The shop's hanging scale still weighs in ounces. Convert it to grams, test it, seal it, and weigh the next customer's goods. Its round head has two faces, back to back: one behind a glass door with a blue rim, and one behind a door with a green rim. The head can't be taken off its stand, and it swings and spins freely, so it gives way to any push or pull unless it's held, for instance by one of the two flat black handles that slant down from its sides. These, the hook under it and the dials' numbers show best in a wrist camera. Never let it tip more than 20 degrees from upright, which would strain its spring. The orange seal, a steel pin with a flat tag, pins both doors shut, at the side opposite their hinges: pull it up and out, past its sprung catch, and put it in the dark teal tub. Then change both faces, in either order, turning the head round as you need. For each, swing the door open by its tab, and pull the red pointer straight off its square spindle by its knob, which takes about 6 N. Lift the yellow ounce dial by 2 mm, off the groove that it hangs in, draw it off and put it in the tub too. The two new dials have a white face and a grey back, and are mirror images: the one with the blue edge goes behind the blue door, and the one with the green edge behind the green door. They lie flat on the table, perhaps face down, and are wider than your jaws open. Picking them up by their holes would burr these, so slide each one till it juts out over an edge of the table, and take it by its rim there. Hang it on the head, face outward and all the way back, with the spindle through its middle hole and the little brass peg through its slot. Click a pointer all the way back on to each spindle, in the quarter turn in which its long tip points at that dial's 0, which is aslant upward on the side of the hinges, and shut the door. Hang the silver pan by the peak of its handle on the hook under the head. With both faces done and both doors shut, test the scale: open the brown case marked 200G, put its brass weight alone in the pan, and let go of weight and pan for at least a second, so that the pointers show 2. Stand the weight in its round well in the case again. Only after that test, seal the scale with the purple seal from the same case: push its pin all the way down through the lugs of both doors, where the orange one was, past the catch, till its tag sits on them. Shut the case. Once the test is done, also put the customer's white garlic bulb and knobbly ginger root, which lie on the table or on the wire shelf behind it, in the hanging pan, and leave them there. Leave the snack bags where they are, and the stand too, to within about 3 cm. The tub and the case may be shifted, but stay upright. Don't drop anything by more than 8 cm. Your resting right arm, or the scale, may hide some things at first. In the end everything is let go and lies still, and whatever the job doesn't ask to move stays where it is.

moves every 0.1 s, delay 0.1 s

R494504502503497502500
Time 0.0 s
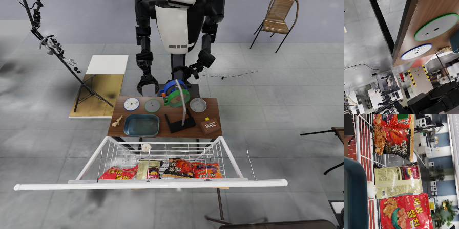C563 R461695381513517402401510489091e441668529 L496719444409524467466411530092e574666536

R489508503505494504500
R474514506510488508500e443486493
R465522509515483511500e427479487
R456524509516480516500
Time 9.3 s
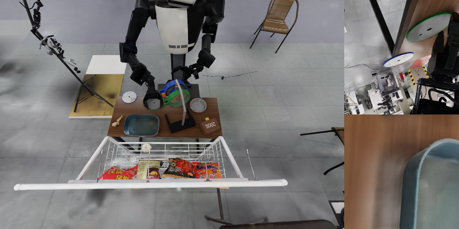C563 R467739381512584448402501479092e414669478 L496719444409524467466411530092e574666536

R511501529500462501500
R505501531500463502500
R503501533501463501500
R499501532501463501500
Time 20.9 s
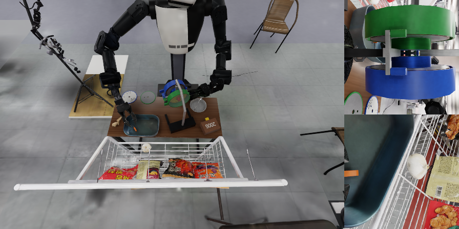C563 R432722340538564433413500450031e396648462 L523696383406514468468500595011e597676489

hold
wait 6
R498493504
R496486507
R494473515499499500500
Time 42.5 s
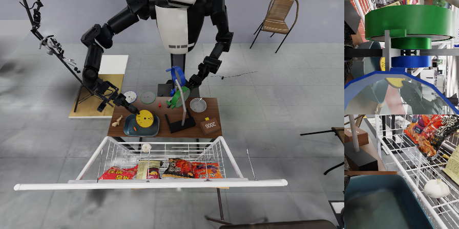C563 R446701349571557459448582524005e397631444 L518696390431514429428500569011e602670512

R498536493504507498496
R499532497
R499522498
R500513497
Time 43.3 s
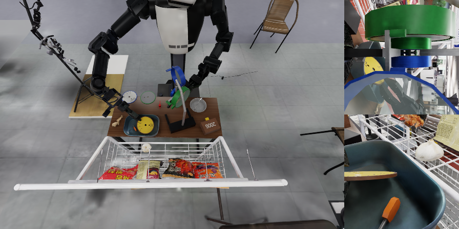C563 R445716348569559458450581531024e403637441 L518696390431514429428500569011e602670512

R501496497
R500496497
R500496497
R500496497
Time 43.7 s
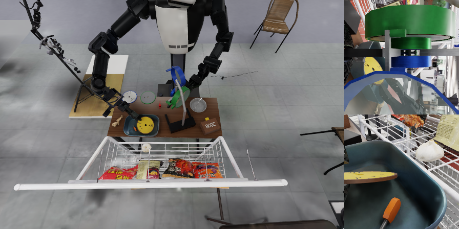C563 R445716348569559457450581531026e403638441 L518696390431514429428500569011e602670512

R499496497
R499497497
R499497496
R499497497
R500496497
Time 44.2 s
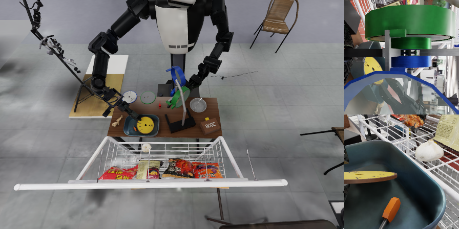C563 R445717348569559457450581531026e403638441 L518696390431514429428500569011e602670512

R501496497
R500496497
R500496497
R500496497
R500496497
R500496497
R500497497
R500498498
hold
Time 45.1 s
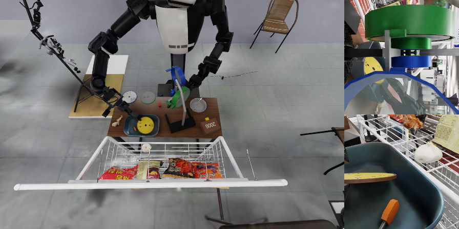C563 R445716347569558457451581531026e402637441 L518696390431514429428500569011e602670512

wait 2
R495495503
R490491506
R482484511
R480479514
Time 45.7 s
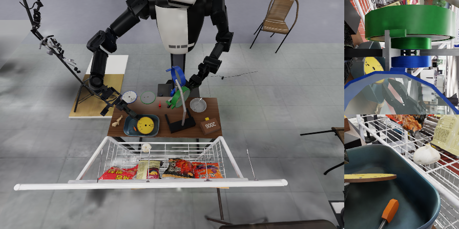C563 R441712349569558456451582531026e398635445 L518696390431514429428500569011e602670512

R479482520499501499500
R482487526498503499500
R480496542498506499500
R479500553497507498500
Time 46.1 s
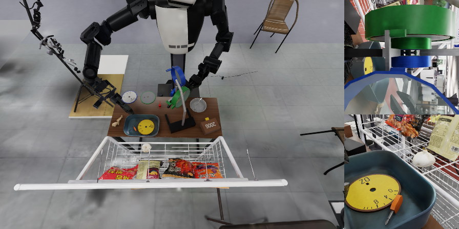C563 R431704359567554449455584530026e389627458 L518696390431514429428500569011e602670512

R478506562498507497500
R479506563498507497500
R478507565497508497500
R478507564497509496500
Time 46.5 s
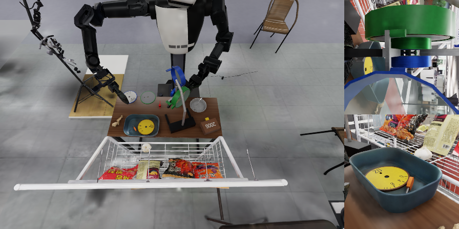C563 R420704381562547437463588529026e380613477 L518696390431514429428500569011e602670512

R479513566497512496500
R479515564496514496500
R484521567496515494500
R485523564494518494500e500512500
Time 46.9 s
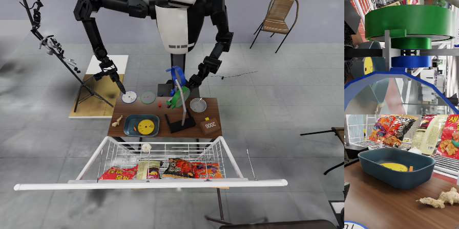C563 R411707405551536422475593526026e379606484 L518696390431514429428500569011e602670512

R490529563493520493500e500531498
R495533562493520492500
R498532551494517493500
R498528539495515495500
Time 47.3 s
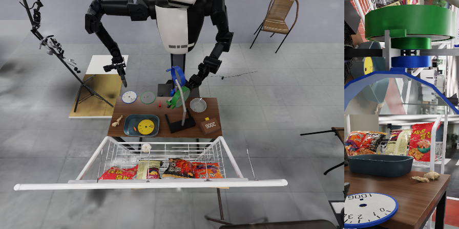C563 R407718427528520406492598519026e380618484 L518696390431514429428500569011e602670512

R498518524497510497500
R501512516499505499500
R498505507
R501503503
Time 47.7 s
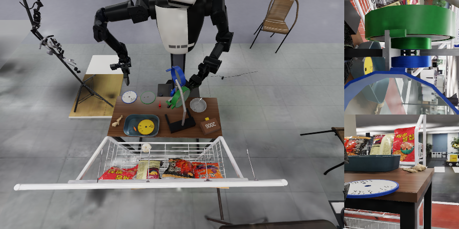C563 R407723434519516403497599516026e383629486 L518696390431514429428500569011e602670512

hold
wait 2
R500509499496500499500
R500518497492500498500
R502524492490500498500
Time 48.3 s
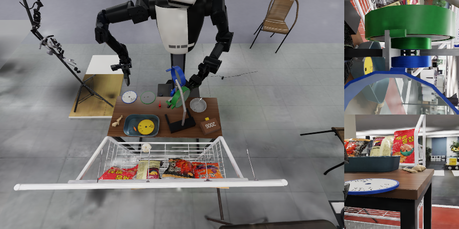C563 R407726434519510402499599510026e385636486 L518696390431514429428500569011e602670512

R501525488489500499500
R502516480493500500500e515526509
R502506475e505508509
R499499479
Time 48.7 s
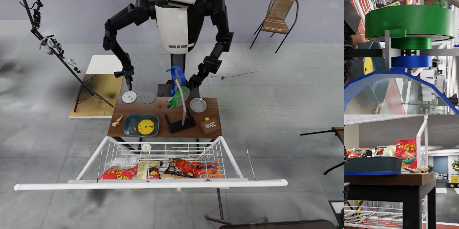C563 R408733426519500402499600500026e391648487 L518696390431514429428500569011e602670512

R503499484
R504499491500500499475
R502499496500500499475
R501500499500500500482
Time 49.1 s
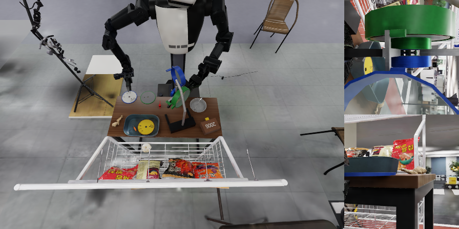C563 R409733422518500402500600500005e391648487 L518696390431514429428500569011e602670512

hold
hold
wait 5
R500491500
R500483500
